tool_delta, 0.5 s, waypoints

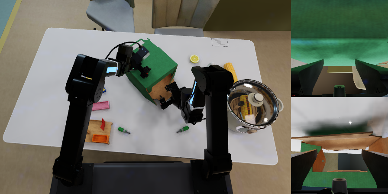R 121 865 401, -42 58 70, -86 -2 -50, 83. L -2 776 524, 59 67 46, -62 1 78, 70. Camera 912, 0 92 40, 100 0 0

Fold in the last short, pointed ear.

R510557463497498497501 L529492501501506497499
